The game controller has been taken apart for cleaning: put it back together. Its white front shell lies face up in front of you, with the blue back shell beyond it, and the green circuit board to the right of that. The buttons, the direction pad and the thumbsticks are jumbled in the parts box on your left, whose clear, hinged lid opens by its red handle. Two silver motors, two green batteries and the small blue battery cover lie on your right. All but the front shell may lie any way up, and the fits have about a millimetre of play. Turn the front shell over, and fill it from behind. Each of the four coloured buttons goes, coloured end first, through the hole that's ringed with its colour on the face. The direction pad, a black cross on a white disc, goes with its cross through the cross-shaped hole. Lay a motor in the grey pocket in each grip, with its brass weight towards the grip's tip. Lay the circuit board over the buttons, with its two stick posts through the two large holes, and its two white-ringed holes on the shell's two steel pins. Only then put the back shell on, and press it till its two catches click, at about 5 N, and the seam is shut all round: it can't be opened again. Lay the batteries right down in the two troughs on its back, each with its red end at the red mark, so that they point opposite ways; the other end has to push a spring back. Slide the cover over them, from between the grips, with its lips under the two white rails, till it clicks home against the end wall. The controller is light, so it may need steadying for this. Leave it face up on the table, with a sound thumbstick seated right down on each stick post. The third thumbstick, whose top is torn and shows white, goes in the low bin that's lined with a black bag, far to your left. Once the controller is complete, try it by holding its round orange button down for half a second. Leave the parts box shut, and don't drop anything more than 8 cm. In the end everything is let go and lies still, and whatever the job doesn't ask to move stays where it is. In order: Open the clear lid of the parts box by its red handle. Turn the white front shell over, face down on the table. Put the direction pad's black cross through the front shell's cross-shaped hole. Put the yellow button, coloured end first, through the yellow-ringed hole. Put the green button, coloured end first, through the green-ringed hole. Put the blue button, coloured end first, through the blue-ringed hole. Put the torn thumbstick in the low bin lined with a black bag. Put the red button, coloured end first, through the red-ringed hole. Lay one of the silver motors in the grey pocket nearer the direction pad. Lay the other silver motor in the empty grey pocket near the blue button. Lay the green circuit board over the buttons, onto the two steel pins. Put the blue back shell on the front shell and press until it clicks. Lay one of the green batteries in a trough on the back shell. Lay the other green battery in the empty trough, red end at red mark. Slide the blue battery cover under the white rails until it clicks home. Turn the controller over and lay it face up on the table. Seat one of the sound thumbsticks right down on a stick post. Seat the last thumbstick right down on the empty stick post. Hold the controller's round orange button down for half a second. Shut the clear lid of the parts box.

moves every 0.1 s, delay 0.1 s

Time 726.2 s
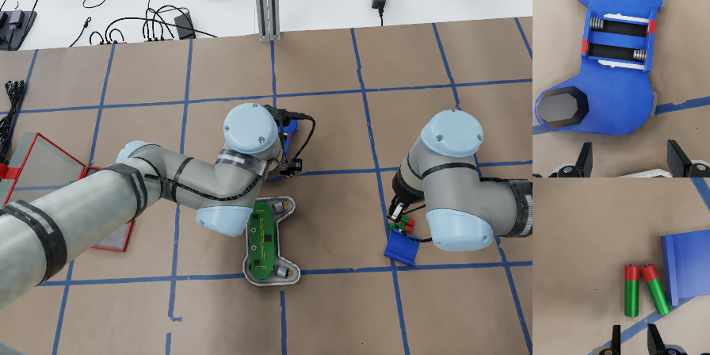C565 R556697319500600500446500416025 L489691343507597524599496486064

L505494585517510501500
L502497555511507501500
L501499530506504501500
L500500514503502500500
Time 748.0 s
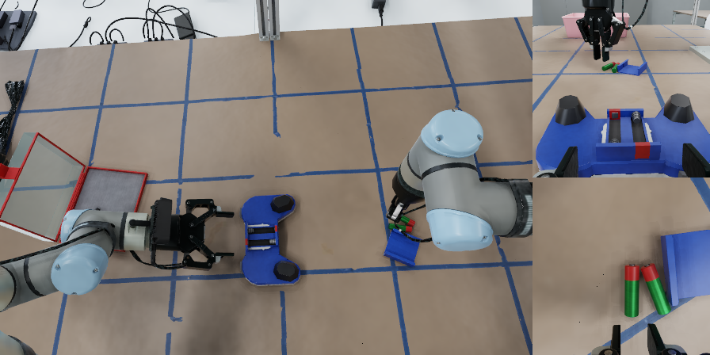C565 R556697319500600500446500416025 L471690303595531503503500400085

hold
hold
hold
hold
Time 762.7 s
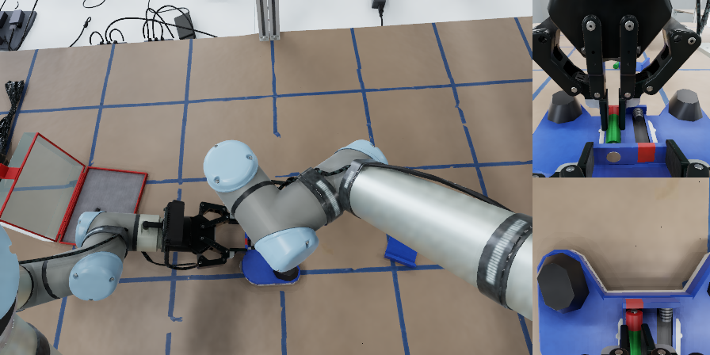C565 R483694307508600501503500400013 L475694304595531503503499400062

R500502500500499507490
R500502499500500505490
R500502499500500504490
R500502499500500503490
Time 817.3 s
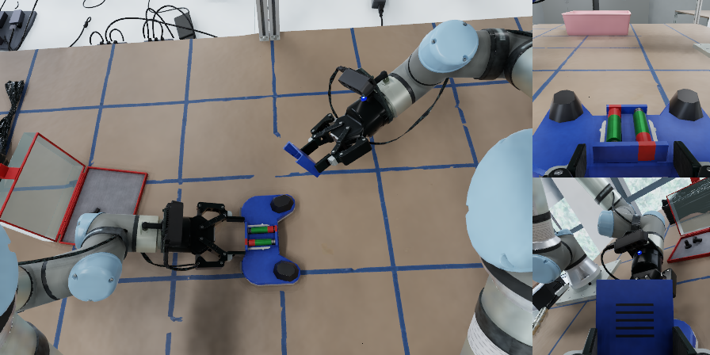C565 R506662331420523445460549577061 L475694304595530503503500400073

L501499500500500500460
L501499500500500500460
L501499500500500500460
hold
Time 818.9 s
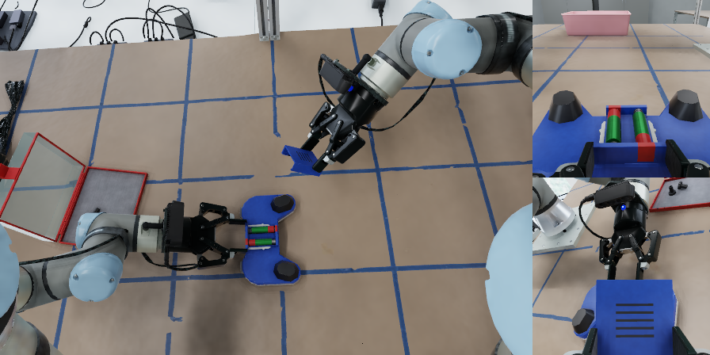C565 R507661331438561451472542586061 L475694304595530503503500400062

R502496502519496474490
R502495502519496474490
R502496502514497480490
R501497501510498486490
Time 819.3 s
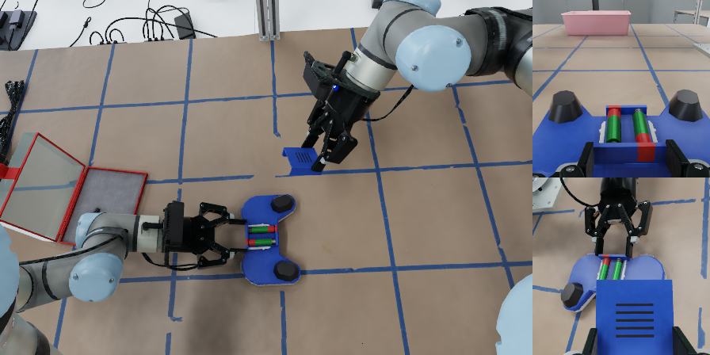C565 R507661331455580460477533591061 L475694304595530503503500400062

R501498501506499492490
R500499500503500496490
hold
hold
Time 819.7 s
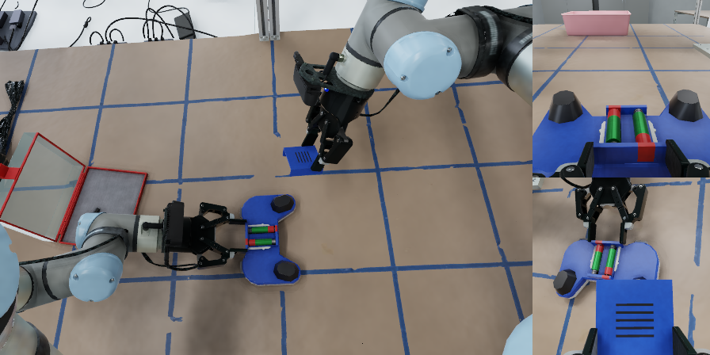C565 R508660331463586464479529593061 L475694304595530503503500400062

hold
R500502499
R498510495502500499490
R496522490504501497490
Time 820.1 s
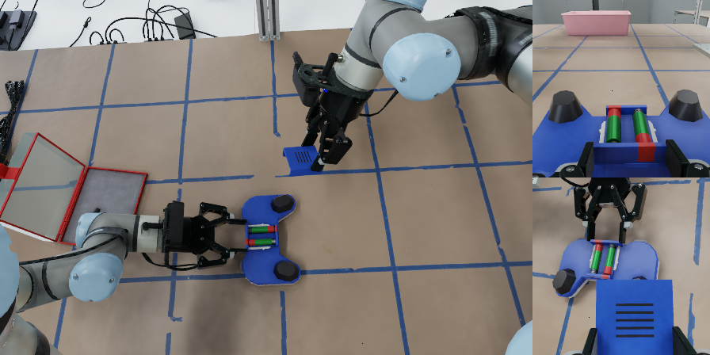C565 R507660331463586465479529593061 L475694304595530503503500400062

R494535482507502495490
R492546475510504493490
R492554467513505492490
R492559460515507492490
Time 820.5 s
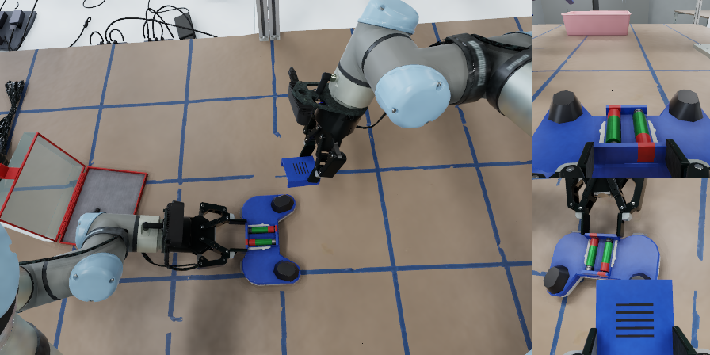C565 R506668328466589470482525595061 L475694304595530503503500400062

R493559454516508492490
R495556450516508493490
R497550449516508494490
R499542451515508496490
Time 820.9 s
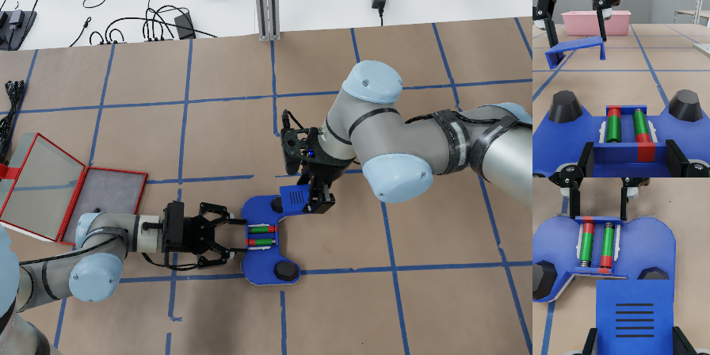C565 R504682317471595484489513599061 L475694304595530503503500400062

R501533457512507497490
R502524467509505498490
R501515478506504499490
R501508487503502499490
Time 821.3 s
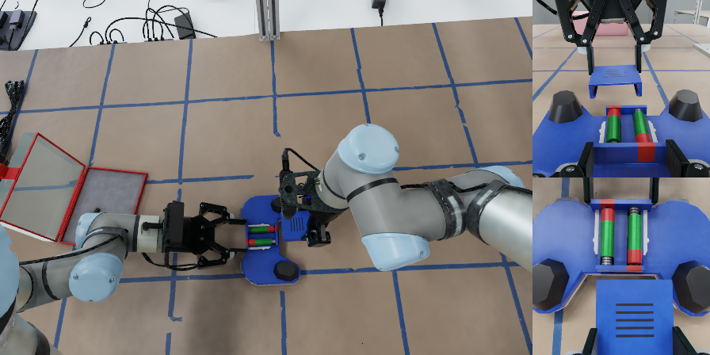C565 R505690307474596497495502600061 L475694304595530503503500400062

R500504493
R500502497
R500501498
hold
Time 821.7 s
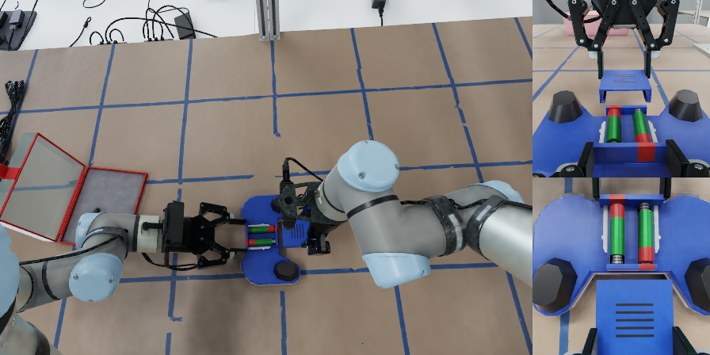C565 R505692305474597499496500600061 L475694304595530503503500400062

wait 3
R498504500
R496507500
R495510500
R495509500
R494507500
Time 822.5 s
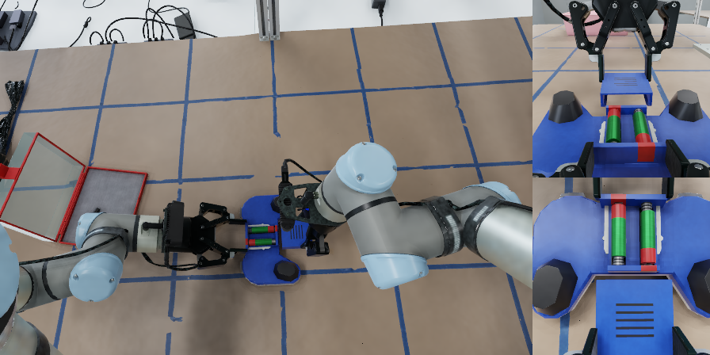C565 R504693304474597499496500600061 L475694304595530503503500400062

R493505500
R493503500
R492502501
R492501501
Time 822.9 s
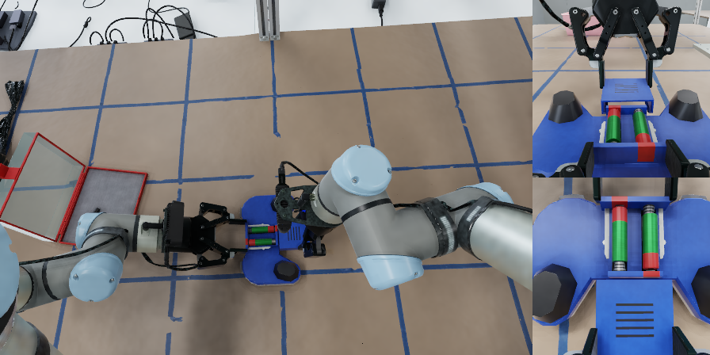C565 R503694304474597499496500600061 L475694304595530503503500400062

R492501501
R493501501
R494501501
R494501501
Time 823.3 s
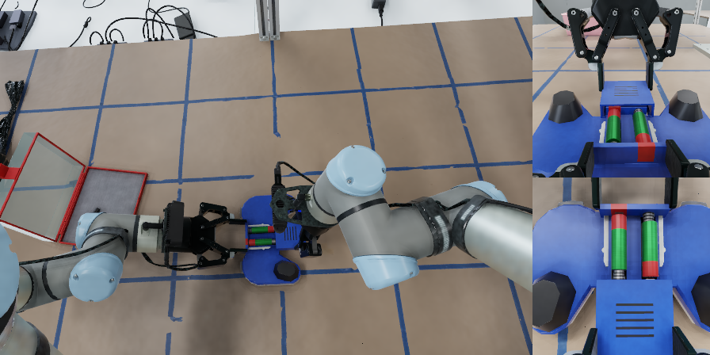C565 R501694304474597499496500600061 L475694304595530503503500400062

R494501501
R495501501
R495501501
R495501501
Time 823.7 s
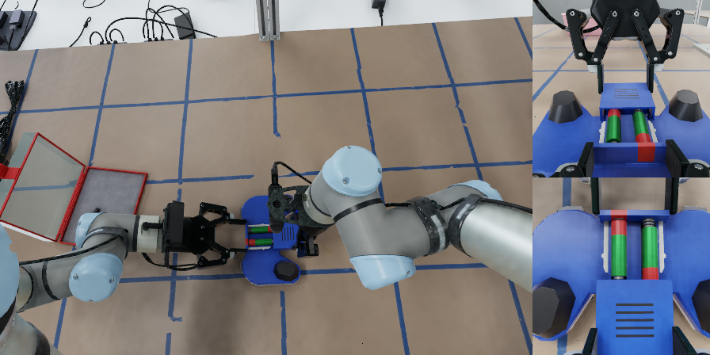C565 R499695304474597499496500600061 L475694304595530503503500400062

R495500500
R496500500
R496500500
R496500500
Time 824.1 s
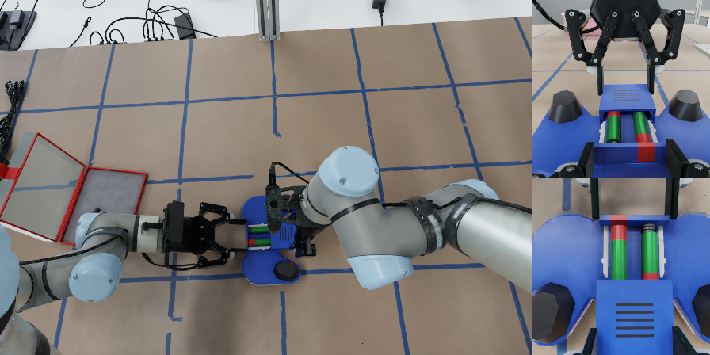C565 R498695304474597499496500600061 L475694304595530503503500400062

R496501501
R496501501
R496501501
R495500501
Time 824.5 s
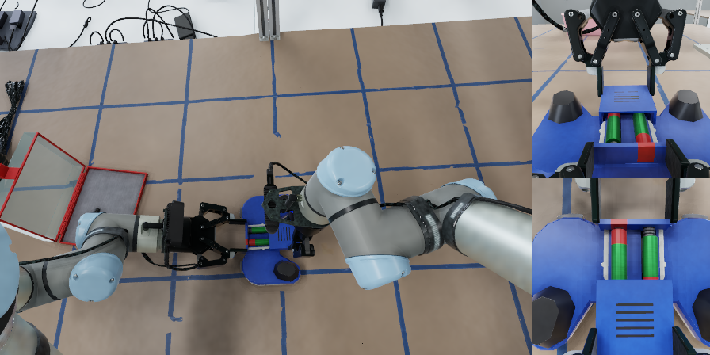C565 R497695304474597499496500600061 L475694304595530503503500400062

R496500501
R497500500
hold
hold
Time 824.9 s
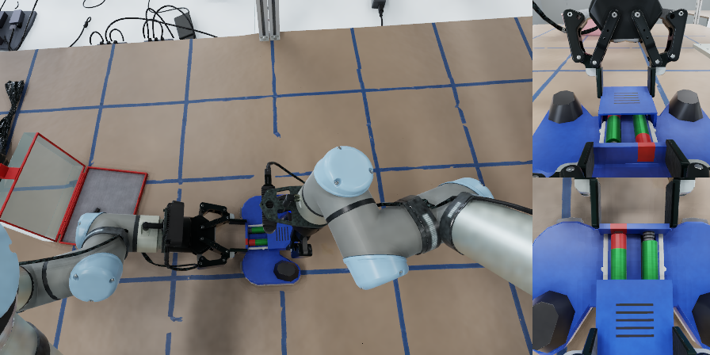C565 R497694304474597499496500600061 L475694304595530503503500400062

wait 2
R495501501
R492501500
R488501500
R487500500
R487500500
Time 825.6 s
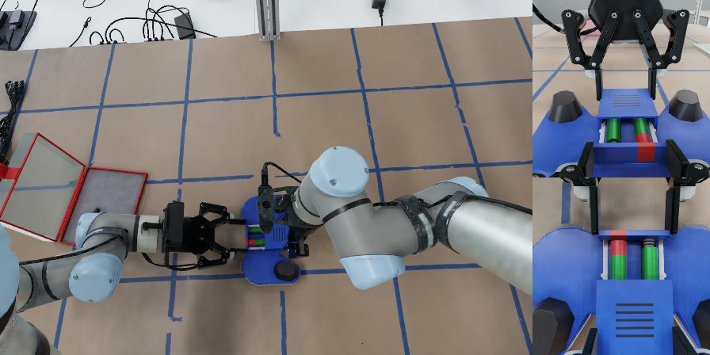C565 R495695304474597499496500600061 L475694304595530503503500400062

R488500500
R489500500
R490500500
R491500500
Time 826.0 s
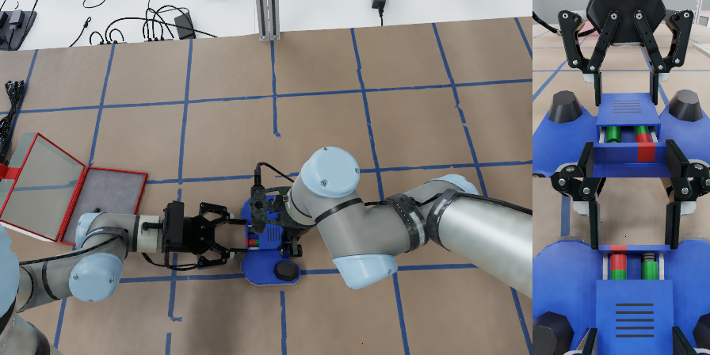C565 R492695304474597499496500600061 L475694304595530503503500400062

R492500500
R493500500
R494500500
R494500500
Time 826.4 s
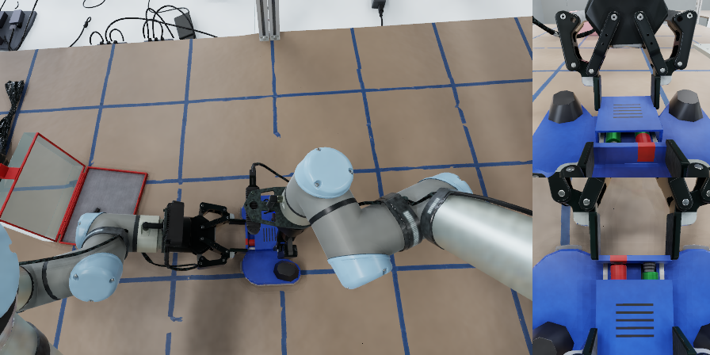C565 R490695304474597499496500600061 L475694304595530503503500400062

R495500500
R495500500
R495500500
R496500500
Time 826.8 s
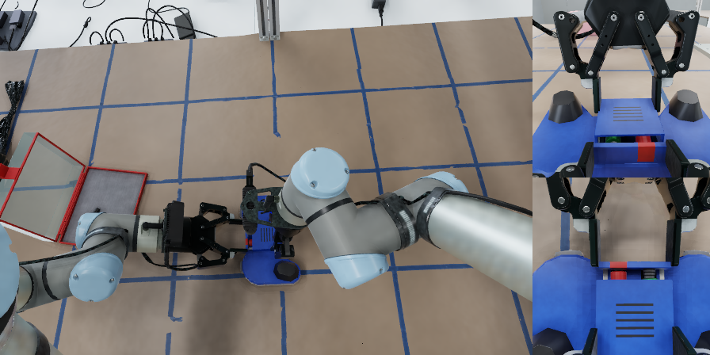C565 R488695304474597499496500600061 L475694304595530503503499400062

R496500500
R497500500
R497500500
R496500500
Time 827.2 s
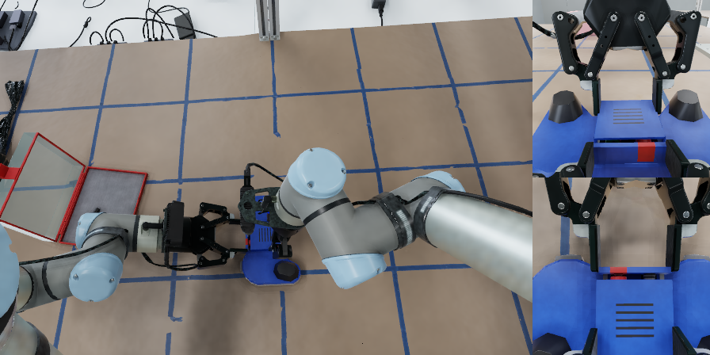C565 R487695304474597499496500600061 L475694304595530503503499400062

R496501500
R496501500
R496501500
R497500500
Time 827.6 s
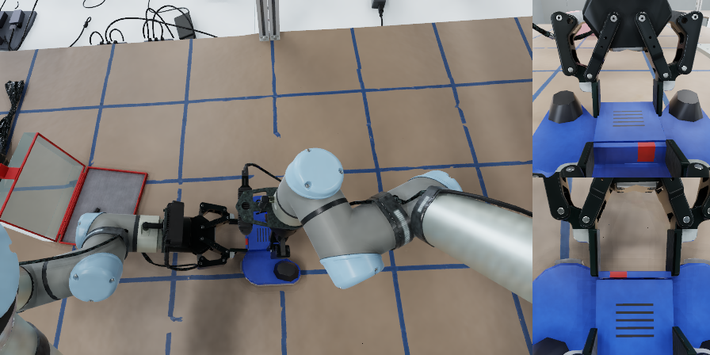C565 R486695304474597499496500600061 L475694304595530503503499400062

R498500500
hold
hold
hold
R499500500500500501514
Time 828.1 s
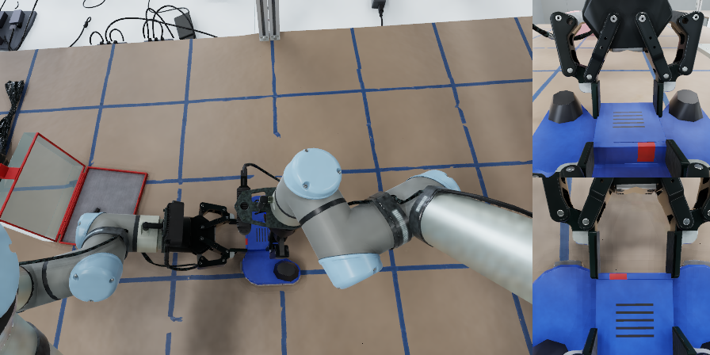C565 R486695304475597499496500600061 L475694304595530503503500400062

R499500500500500501513
R501495500500500501513
R504489500500500501513
R507484500500500501513
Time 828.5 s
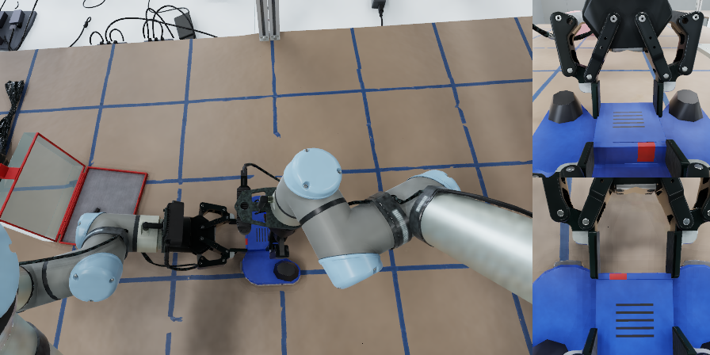C565 R486694304474597499496500600068 L475694304595530503503500400062

R511481501
R510484500
R508488500
R505493500
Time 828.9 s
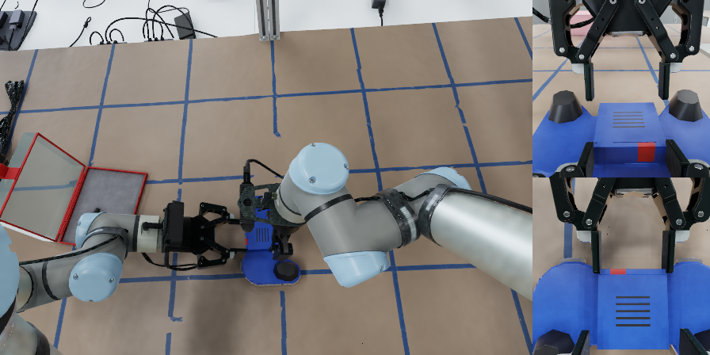C565 R487691304474596499496500600074 L475694304595530503503500400062

R503496500
R502498500
hold
hold
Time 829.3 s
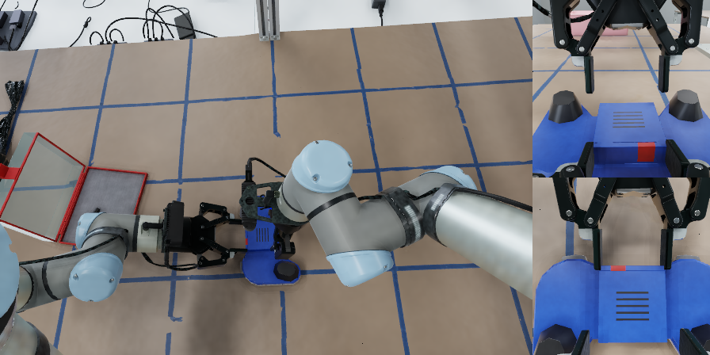C565 R488689304474596499496500600074 L475694304595530503503500400062

hold
R510499505500503499500
R536495518499511496500
R574490533498523492500
R616483544497536488500
R602485537497532490500
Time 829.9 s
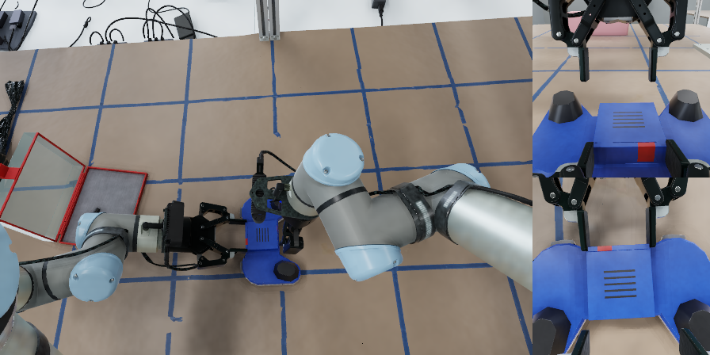C565 R496688308476597500505501600074 L475694304595530503503500400062

R627482534496539488500
R642479525495543486500
R616483517495535489500
R623482508495538488500
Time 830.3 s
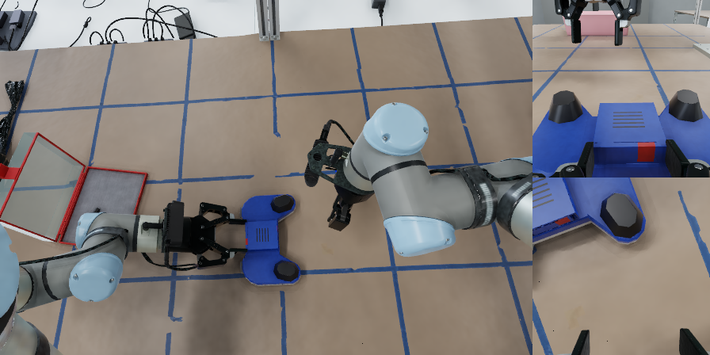C565 R526684317487599503536502593074 L475694304595530503503500400062

R613483499495535489500
R596486495496530491500
R568490495497521493500
R542494496498513496500
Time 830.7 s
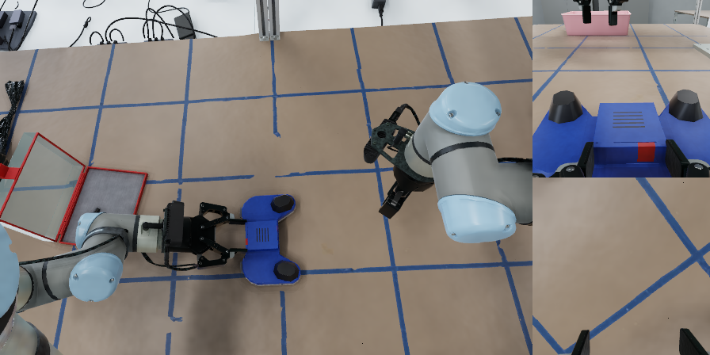C565 R553679318497600502561501579074 L475694304595530503503500400062

R522497497499507498500
R510498499499504499500
R505499499
hold
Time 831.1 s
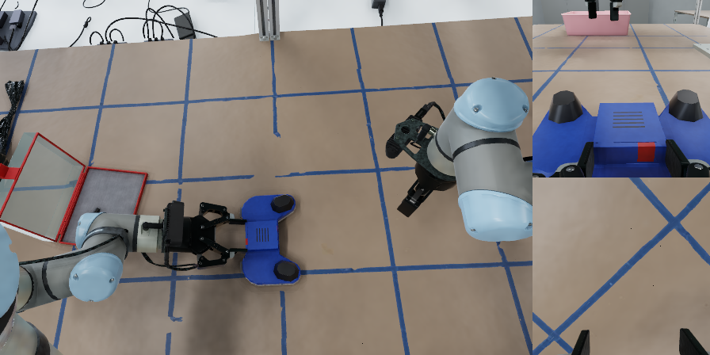C565 R561678317499600500568500574074 L475694304595530503503500400062

hold
hold
hold
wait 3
L500500500500500500514
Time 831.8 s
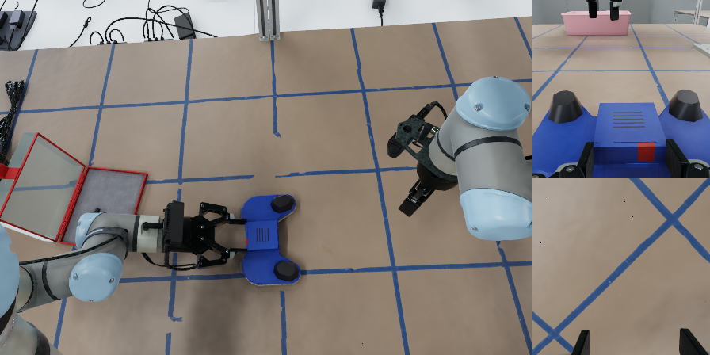C565 R561678317500600500569500573074 L475694304595530503503500400062

L499500500500500500512
L495496500500500500512
L490492500500500500512
L486488500500500500511
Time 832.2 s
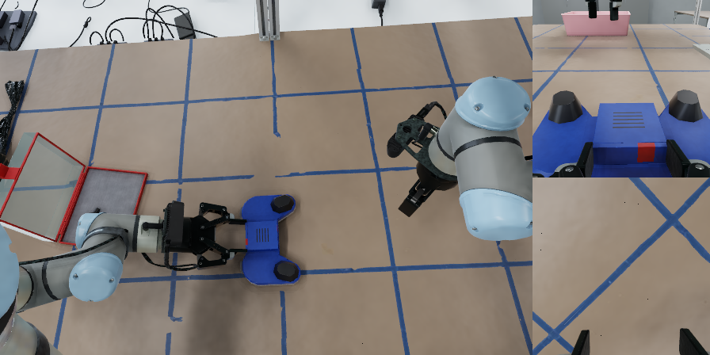C565 R561678317500600500568500573074 L475694303595530503503499400069

L483486501
L485488501
L489489501503506504500
L493489500505512507500
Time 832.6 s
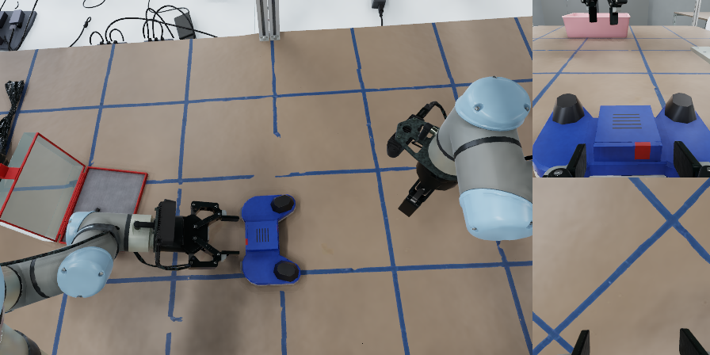C565 R561678318500600500568500573074 L472691303595530503503499400074

L496489500508518510500
L498488499509522511500
L498488499510524512500
L498488499511524513500
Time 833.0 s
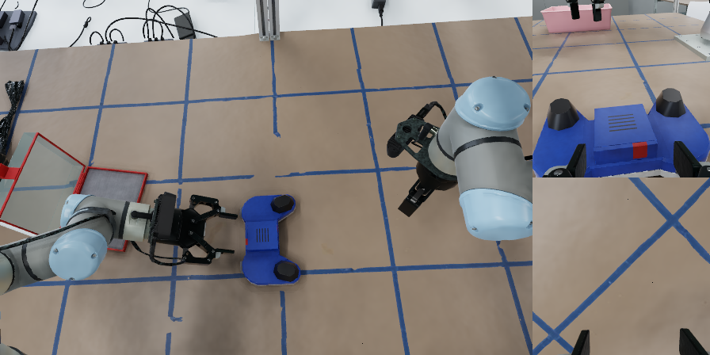C565 R561678318500600500568500573074 L471689303593537493490504401074

L498488499511525513500
L498488499511525513500
L499488500511525513500
L499488500511525513500
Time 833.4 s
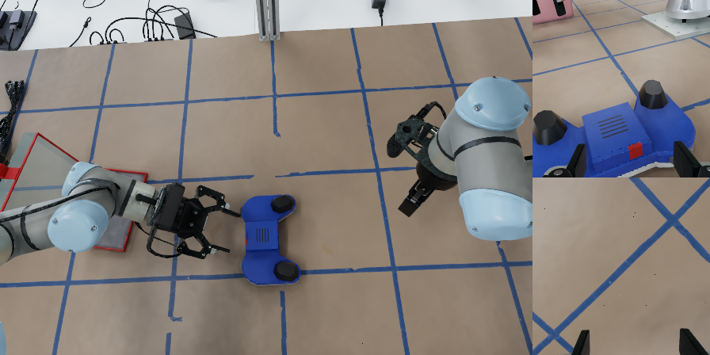C565 R561678317500600500568500573074 L470686303585548478469510405074

L499490500508519510500
L499493501506513507500
L499495501503507504500
L499497501502504502500
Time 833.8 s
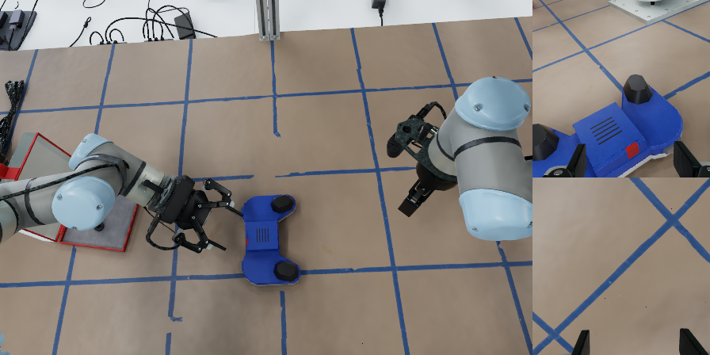C565 R561678317500600500568500573074 L470684302576557468453513413074

hold
hold
hold
hold
